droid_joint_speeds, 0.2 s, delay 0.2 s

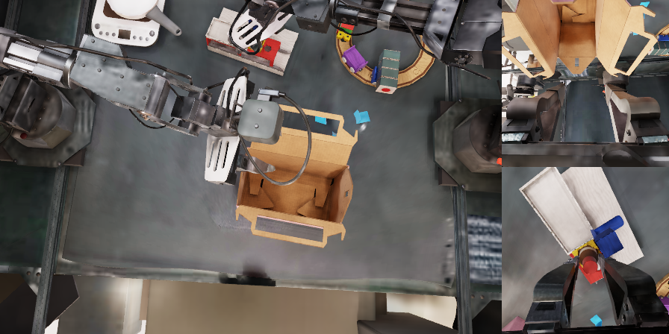R joints -19 30 -13 -6 62 32, 190 24 86, 15 14 -98, 66 -75 -1, 21. L joints -13 -4 8 8 39 -10, -98 -10 279, -10 -71 -69, 99 -14 0, 49. Camera -259 20 928, 20 0 -98, 6 -100 1

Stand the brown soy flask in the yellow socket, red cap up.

[0.00, 0.04, 0.00, -0.02, 0.00, 0.04, 0.49, 0.00, 0.00, 0.00, 0.00, 0.00, 0.00, 0.28]
